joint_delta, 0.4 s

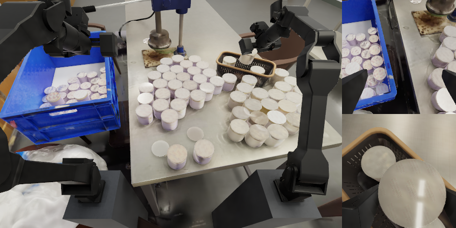R joints -6 138 134 -55 -13 -17, 586 -319 124, 52 18 -84, 27 -96 -3, 63. L joints 0 71 73 -44 -1 0, 353 301 270, 75 1 -67, 1 -100 -1, 86. Camera -139 55 552, 63 0 -77, 0 -100 -1

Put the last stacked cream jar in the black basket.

R503527497507507500495
